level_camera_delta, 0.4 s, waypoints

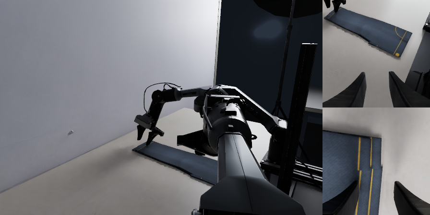R -83 486 1033, -35 93 -11, -79 -23 56, 46. L 123 280 544, 8 64 76, 99 0 -11, 29. Camera 513, 0 30 95, 100 0 0

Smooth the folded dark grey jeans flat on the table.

R494502505499499499479 L500500500500500500501
